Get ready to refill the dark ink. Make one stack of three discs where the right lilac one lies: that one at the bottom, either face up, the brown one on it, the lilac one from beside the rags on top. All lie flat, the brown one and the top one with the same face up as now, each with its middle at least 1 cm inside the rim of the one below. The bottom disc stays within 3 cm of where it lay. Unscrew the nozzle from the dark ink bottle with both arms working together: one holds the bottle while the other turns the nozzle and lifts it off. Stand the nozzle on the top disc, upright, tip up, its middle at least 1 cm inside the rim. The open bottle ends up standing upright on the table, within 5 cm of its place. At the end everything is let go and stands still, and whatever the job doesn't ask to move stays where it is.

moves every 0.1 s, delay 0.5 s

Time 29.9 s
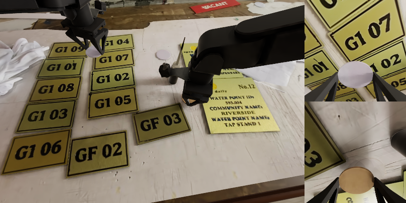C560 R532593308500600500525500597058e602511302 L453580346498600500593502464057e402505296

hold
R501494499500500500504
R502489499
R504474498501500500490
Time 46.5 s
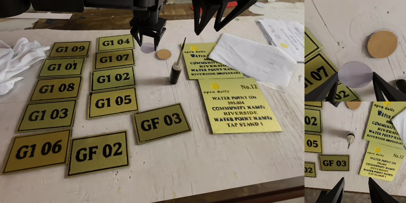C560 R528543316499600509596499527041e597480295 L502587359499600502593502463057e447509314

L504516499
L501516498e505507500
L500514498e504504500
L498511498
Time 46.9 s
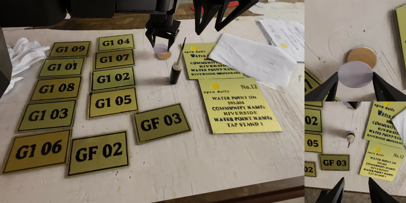C560 R529542315499600509596499527041e597480295 L512590362499600502593502463057e457512315

L499507498
L499507498
L499507498
L499507498
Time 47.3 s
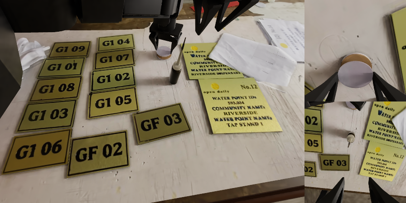C560 R529542315499600509596499527041e597481295 L514594362500600501593501464057e460514315

L499506497
L499505497
L500503498
L500502499
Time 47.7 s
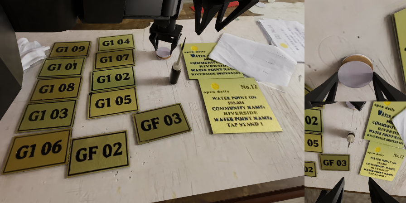C560 R529542315499600509596499527041e597481295 L514594362500600501593501464057e461514315

hold
hold
hold
hold
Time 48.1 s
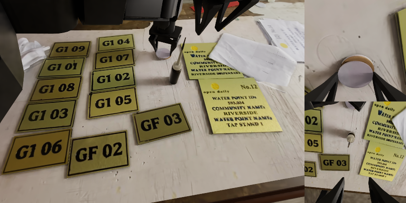C560 R529542315499600509596499527041e597481295 L513595362500600500593500464057e461515315

hold
L500500500500500500516
L500499500500500500516
L500494500500500500512
L500488500
L497479499503502497500
L495472498505505494500
L488470495509510488500
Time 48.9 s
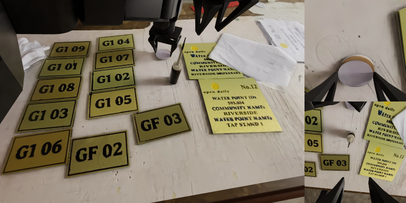C560 R529542315499600509596499527041e597481295 L513596361500600500593500464071e461515315

L484475494513513484500
L479486485513515483500
L481491483513516482500
L483493480512517482500
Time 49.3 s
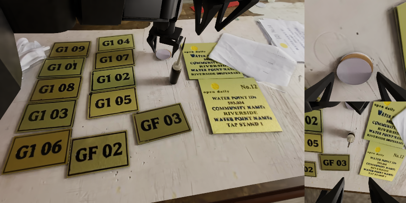C560 R529542315499600509596499526041e597481295 L513593360502600501592498462072e455514315

L482498478512516483500
L480498479512515483500
L481496481512515482500
L486496481513514482500
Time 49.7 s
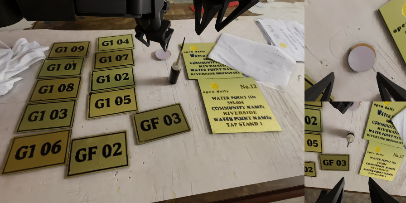C560 R529542315499600509596499527041e597481295 L505586359528594519581487443072e432512311

L491497480513514482500
L501496476512515483500
L505496477513514483500
L508494476513515482500
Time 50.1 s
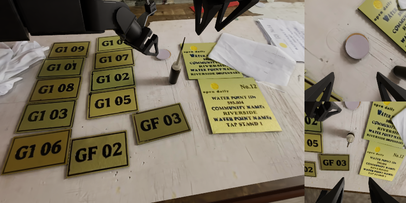C560 R529542315499600509596499527041e597481295 L499586353557579525561481423072e412518304

L507496475512514483500
L506497480513513483500
L506496480513513483500
L503498486512511485500
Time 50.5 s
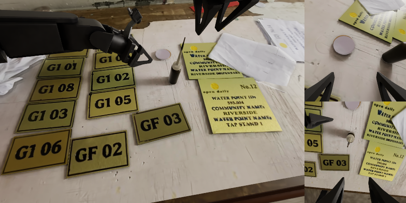C560 R529542315499600509596499527041e597481295 L498585345580555523537485408072e401525297

L504497487511510485500e501522496
L503498494508507490500e501517497
L504499496505504493500
L502496502504501497500
